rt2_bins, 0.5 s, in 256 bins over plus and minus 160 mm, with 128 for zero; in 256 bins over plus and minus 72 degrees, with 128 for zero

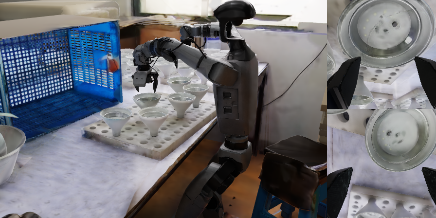R 304 -271 193, -1 -1 -100, 99 17 -1, 81. L 357 24 154, 6 -27 -96, 97 25 -1, 66. Camera -302 1205 590, 41 -84 -36, -90 -44 0

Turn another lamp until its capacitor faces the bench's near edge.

0 128 128 128 128 128 128 1 124 126 93 128 129 127 1
